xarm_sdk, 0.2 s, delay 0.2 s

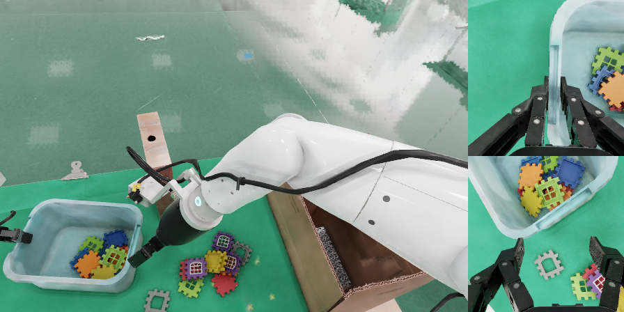R 473 17 145, 15 47 -87, 65 -71 -27, 75. L 566 282 108, 28 -14 -95, -26 -96 7, 13. Camera 222 -55 745, 60 -22 -77, -23 -97 10
right.set_servo_cartesian([472.8, 16.8, 145.3, -162.7, -24.1, 35.4])
right.set_gripper_position(646)
left.set_servo_cartesian([566.0, 281.7, 108.1, 175.8, -18.0, -13.8])
left.set_gripper_position(116)

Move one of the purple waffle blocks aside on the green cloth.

right.set_servo_cartesian([467.5, -23.4, 116.2, -166.8, -23.1, 47.6])
right.set_gripper_position(650)
left.set_gripper_position(27)
